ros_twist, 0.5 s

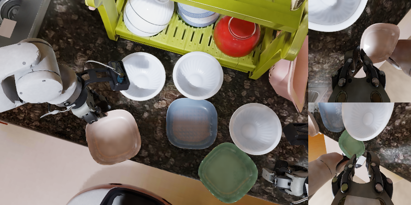R 318 -259 89, 10 44 -89, 35 -85 -39, 28. L 330 158 36, -6 -37 -93, -75 -60 28, 1. Camera 249 -7 812, 19 6 -98, 31 -95 0

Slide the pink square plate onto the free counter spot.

right_twist: {linear: {x: 0.000, y: 0.000, z: 0.000}, angular: {x: 0.00, y: 0.00, z: 0.00}}
right_gripper: {position: 0.027}
left_twist: {linear: {x: 0.028, y: 0.165, z: 0.006}, angular: {x: 0.02, y: -0.01, z: 0.49}}
left_gripper: {position: 0.000}
